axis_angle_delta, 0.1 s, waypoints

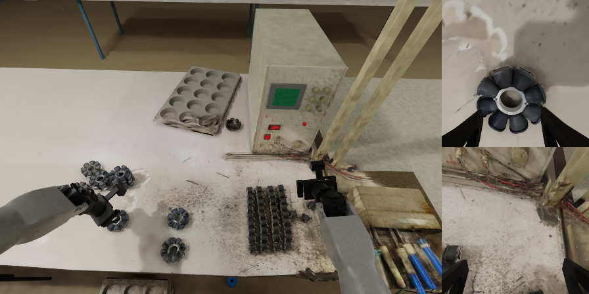R 603 -290 114, 79 -9 -61, 3 -98 17, 89. L 490 466 44, 17 -14 -98, -67 -74 -1, 54. Base. Camera 155 59 841, 65 0 -76, 1 -100 0

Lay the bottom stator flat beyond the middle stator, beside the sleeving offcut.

right position: 0.0 0.0 0.0; rotation: -0.27 -0.96 0.06 0.1
left position: -0.8 -0.3 0.1; rotation: 0.87 -0.09 0.48 0.6; gripper: 5.5
base: 0.0 0.0 0.1
